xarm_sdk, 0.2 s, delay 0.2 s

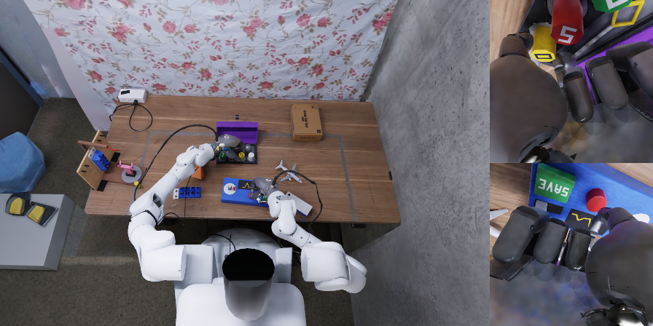R 387 -38 82, -8 30 -95, -95 27 16, 0, tips -48 -160 222, -50 -164 224, -21 -142 134, -1 -145 130, 17 -146 120. L 609 8 37, -8 -26 -96, 97 -26 -1, 34, tips -76 146 216, -78 191 217, -35 150 115, -16 152 116, 7 158 113. Camera -142 16 1306, 49 -2 -87, 0 -100 2
right.set_servo_cartesian([386.9, -38.4, 82.0, 170.2, 15.2, -108.4])
right.set_gripper_position(0)
right.move_thumb(-48.1, -159.7, 222.2)
right.move_index(-50.4, -163.6, 223.6)
right.move_middle(-20.5, -141.7, 133.6)
right.move_ring(-0.7, -144.8, 129.9)
right.move_little(17.2, -145.5, 119.5)
left.set_servo_cartesian([608.5, 7.5, 37.4, -179.5, 15.6, 75.2])
left.set_gripper_position(300)
left.move_thumb(-76.4, 146.4, 215.6)
left.move_index(-77.9, 191.4, 216.8)
left.move_middle(-35.4, 149.9, 115.0)
left.move_ring(-15.6, 151.7, 115.9)
left.move_little(7.3, 157.7, 113.4)

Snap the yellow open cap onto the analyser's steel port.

right.set_servo_cartesian([387.0, -38.6, 82.0, 170.2, 15.3, -108.4])
right.move_thumb(-48.3, -159.5, 222.3)
right.move_index(-50.4, -163.5, 223.6)
left.set_servo_cartesian([607.4, 6.4, 36.6, -179.5, 15.6, 75.2])
left.set_gripper_position(204)
left.move_thumb(-74.4, 150.1, 214.7)
left.move_index(-76.5, 187.8, 216.3)
